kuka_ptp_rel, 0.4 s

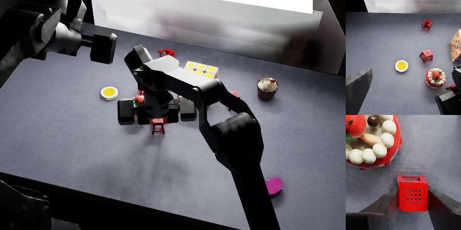R joints 45 130 105 -48 8 25, 376 91 31, 32 11 -94, 32 -95 0, 23. L joints -1 70 73 -45 0 1, 350 243 263, 74 -2 -67, -4 -100 -1, 86. Camera -351 -138 840, 67 17 -72, 25 -97 0

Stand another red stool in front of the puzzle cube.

R: PTP_REL {A1 -1.07, A2 -1.94, A3 3.64, A4 -5.51, A5 -0.34, A6 -1.00}
R: GRIP(14.5)
L: GRIP(86.0)
